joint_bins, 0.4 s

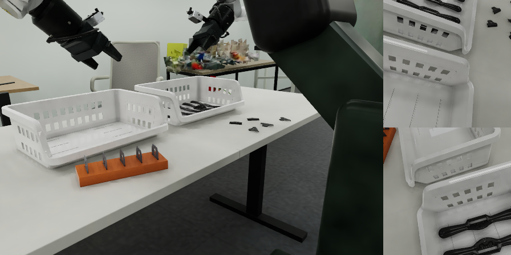R joints -37 -61 19 -87 -109 70 -154, 377 -198 256, 6 75 -66, 96 -22 -16, 89. L joints -43 61 -27 -81 112 73 156, 367 197 239, -4 -75 -66, -95 -19 27, 89. Camera -387 640 307, 66 -69 -30, -73 -69 0

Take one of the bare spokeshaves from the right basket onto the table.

126 138 129 128 149 132 150 255 128 128 128 128 128 128 128 255
